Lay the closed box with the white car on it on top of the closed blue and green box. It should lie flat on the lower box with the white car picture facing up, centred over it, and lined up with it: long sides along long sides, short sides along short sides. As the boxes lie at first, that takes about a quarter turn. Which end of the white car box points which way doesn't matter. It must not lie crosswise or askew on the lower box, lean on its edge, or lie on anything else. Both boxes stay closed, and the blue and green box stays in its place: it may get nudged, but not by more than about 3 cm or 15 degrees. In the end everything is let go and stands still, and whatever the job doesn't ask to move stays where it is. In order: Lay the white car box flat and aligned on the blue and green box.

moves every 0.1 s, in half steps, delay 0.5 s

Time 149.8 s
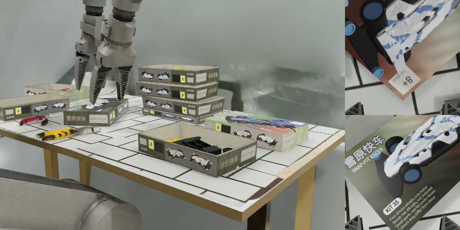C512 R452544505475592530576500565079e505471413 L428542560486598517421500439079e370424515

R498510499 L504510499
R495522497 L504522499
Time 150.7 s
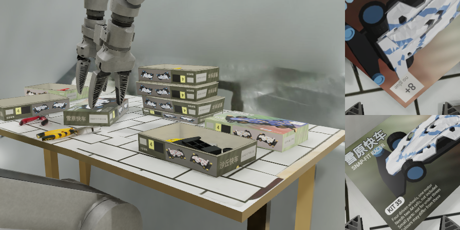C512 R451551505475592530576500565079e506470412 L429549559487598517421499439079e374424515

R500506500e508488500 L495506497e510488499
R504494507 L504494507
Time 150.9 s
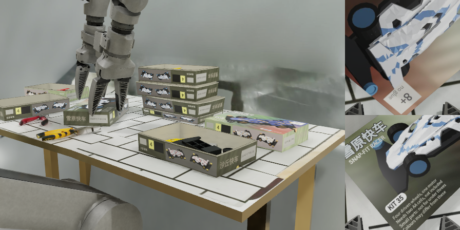C512 R452553506475592530576499565079e507470412 L430550560487598518421501439079e375424515

R503498503 L501498504
hold
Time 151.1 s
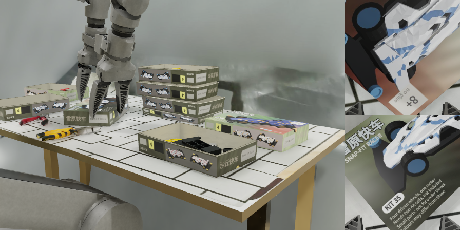C512 R452554506475592531576499565079e507470412 L430552560487598518421501439079e376425515

hold
hold
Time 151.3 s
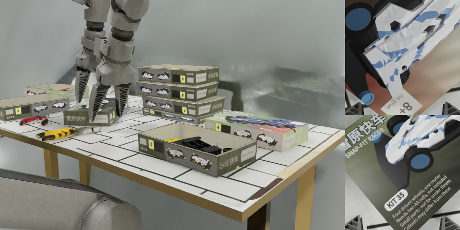C512 R452555506475592530576499565079e507469412 L430553560487598517421500439079e377424515

hold
hold
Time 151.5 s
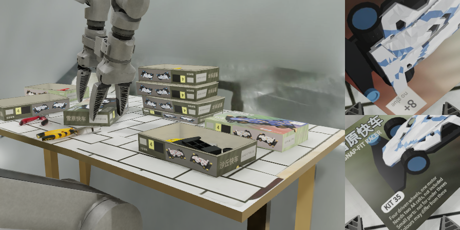C512 R452555506475592530576499565079e507469412 L430553560487598517421500439079e377424515

R500500500501500502466 L500500500500500500466
R498500501500500500466 L499500498500500500466
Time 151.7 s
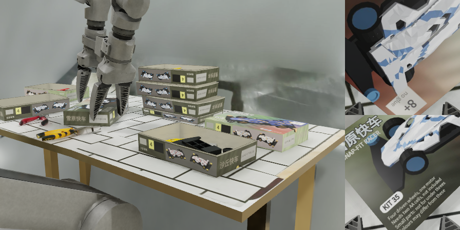C512 R452555506475592531576499565079e507469412 L430553560487598517421500439079e377424515

R497500505500500500484 L502500493500500500484
R493498510e503478512 L505500488e512484497
R492498515e504474513 L506500486e513480496
R496490524 L510494485
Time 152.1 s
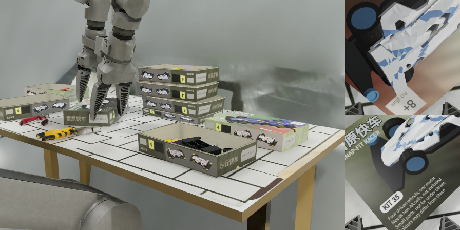C512 R452555506475592531576499564052e508469412 L430553560487598517421500439052e377424515

R497478519 L508484485
R495466512 L501478483
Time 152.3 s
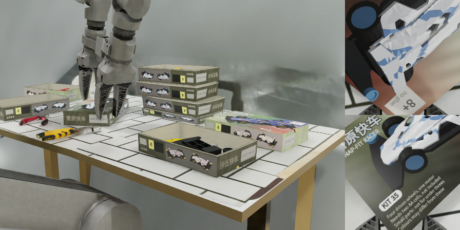C512 R452556506475592530576500564044e508468412 L430553560487598518421500439044e378423514

R497450505504496499500 L496466472496498499500
R501442498503496497500e521452507 L492458465493496498500e483456492
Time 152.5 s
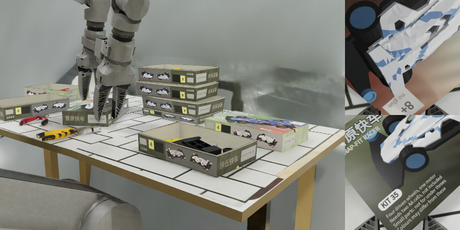C512 R451557506475592529576500564045e508467413 L430553559486597518421500439045e379422514

R503458503e516462506 L494472471494498500500e492464494
R510474522508500498500 L508482492
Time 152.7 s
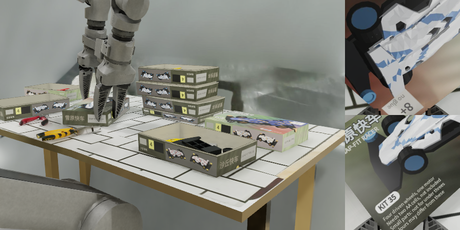C512 R451556506475593529576501564045e508465414 L431552559487597519421502439045e379420514

R503490518 L506498490
R500492516 L503500489
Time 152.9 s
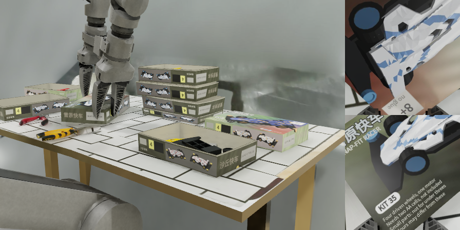C512 R451553505475593528576501565045e509463414 L431548558487597519421502438045e378418514

R500490516 L503500489
R500492516 L501500489
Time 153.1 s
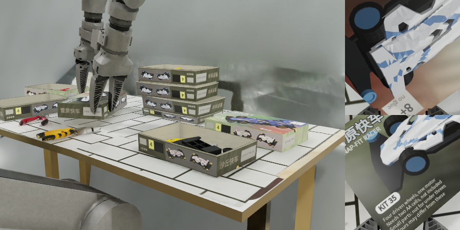C512 R450549503475593527575501566045e510460414 L429545556487598517422501437045e377415513

R500492516 L501500489
R500492516 L501500489
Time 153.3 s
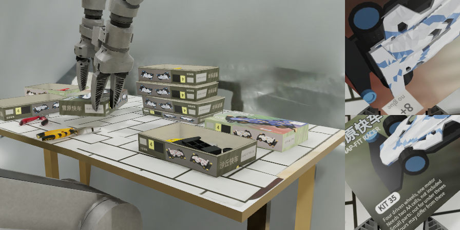C512 R451548503475593527575501566045e510459414 L429545556488598517422501437045e376414513

R500492516 L501500487
R500492516 L501500487
R500492516 L501502487
R500492516 L501502489
R500492516 L501502489
R503484510504498499500 L499494482496500499500
R503476503 L498486471495498497500
R511462480501492496500 L499472446490494493500
R519452464498490494500e533436491 L502462425482490488500e456468492
R537450448498486492500e543420477 L513464405473486478500e438474488
R556448447499482490500 L526464399471484471500
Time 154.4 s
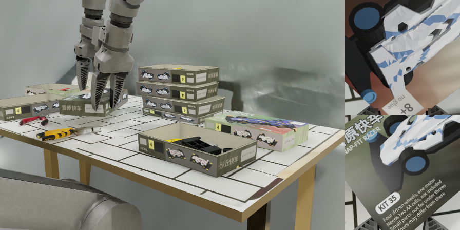C512 R451547502475593527575501567045e511458414 L429544555488598517423501437045e375414513

R569462443499480488500 L535478395467482466500
R577474441499480488500 L542490392465480464500
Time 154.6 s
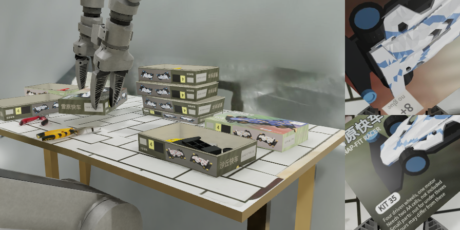C512 R451545498475594524572502569045e513454413 L429541550491599512425501434045e372412512

R580480444497480490500 L547500395467482466500
R583484448497480490500 L551504400472482468500
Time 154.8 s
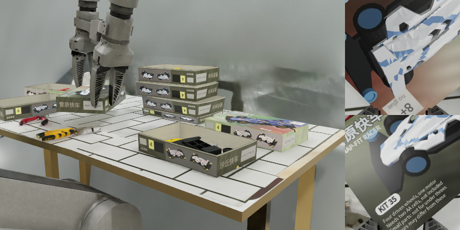C512 R455541490476595519568502573045e517448411 L431538540498600503429501430046e365410511

R587484455499480488500 L556502403481482478500
R589486456499480488500 L560500404488482487500
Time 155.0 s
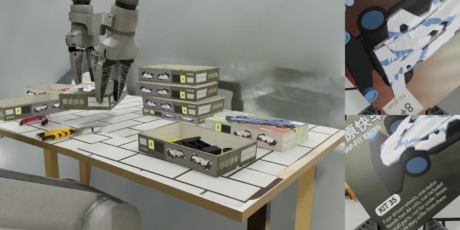C512 R461539484478596516564501577046e521443407 L434536533508600495432502426046e359411511

R591486460499480490500 L563500407495484495500
R592486464499480490500 L566502409498486501500
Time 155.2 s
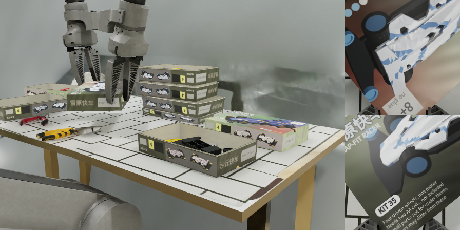C512 R469539476481597512559501581046e524438402 L439536523521597485438501421046e351414509

R591486470499480488500 L567502415498486501500
R590486474499480488500 L568502418498486501500e568516518
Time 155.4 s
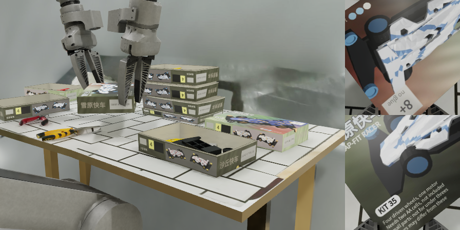C512 R480538468485599508551501586046e528432395 L446536512532593481447501415046e348416509

R590488481499482490500e508494454 L570502424498488501500e573522517
R589490483500482492500e506502457 L566510423497488503500
